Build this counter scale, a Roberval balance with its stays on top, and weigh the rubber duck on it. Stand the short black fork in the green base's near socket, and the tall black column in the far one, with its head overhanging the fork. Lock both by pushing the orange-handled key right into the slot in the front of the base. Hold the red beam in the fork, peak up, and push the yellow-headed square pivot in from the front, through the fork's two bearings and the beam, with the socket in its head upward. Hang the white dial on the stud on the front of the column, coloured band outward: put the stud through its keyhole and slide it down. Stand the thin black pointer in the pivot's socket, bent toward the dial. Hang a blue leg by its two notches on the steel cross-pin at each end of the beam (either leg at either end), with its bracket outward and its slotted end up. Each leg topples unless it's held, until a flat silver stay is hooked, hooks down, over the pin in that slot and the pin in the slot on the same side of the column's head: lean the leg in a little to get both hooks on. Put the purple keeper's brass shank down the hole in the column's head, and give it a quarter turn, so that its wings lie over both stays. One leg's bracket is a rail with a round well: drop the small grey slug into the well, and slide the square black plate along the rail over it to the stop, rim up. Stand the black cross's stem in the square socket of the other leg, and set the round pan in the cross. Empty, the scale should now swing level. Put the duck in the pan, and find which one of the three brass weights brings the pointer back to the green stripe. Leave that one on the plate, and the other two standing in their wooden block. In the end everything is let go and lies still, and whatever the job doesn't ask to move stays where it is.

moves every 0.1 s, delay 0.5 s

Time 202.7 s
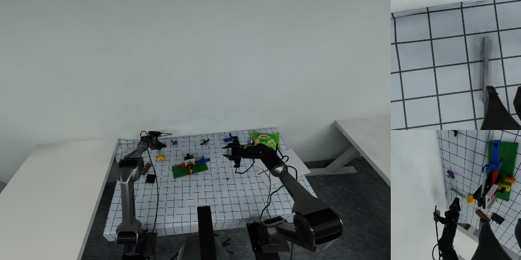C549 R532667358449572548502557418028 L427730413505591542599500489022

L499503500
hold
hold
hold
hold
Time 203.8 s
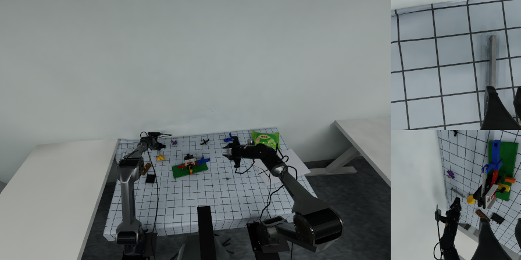C549 R532667358449572548502557418028 L426733413504591541599501490022

L502502509
L502502509
L503502509
L503503509
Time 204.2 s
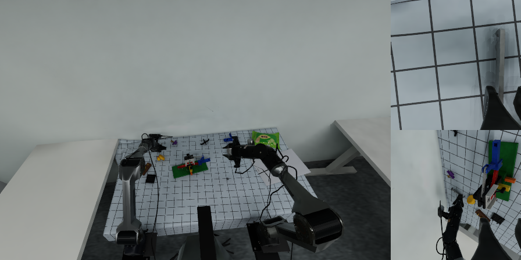C549 R532667358449572548502557418028 L426738414504591540599500490022

L503501507502500499489
L503498506502500500489
L503495505502500500494
L503496504
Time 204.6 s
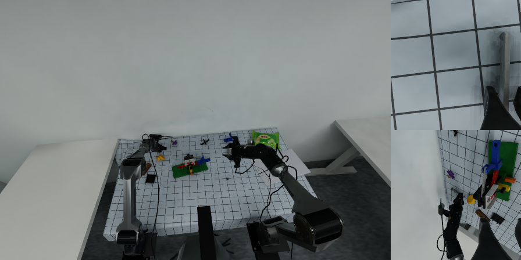C549 R532667358449572548502557418028 L425741415504591541600500490022

L503496504
L503496504
L503496504501500500495
L502497503501500500495
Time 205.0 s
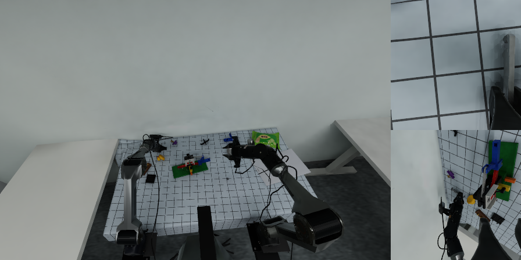C549 R532667358449572548502557418028 L425742416503591541600500491012

L501498501
hold
hold
hold
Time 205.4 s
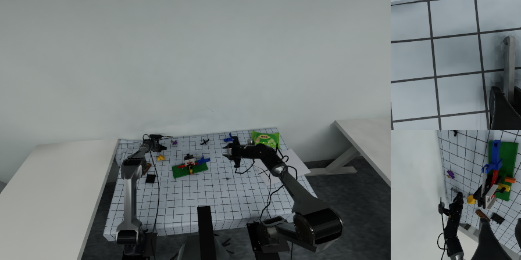C549 R532667358449572548502557418028 L425741417503591542600501491007

L501500500500500500496
hold
hold
hold
hold
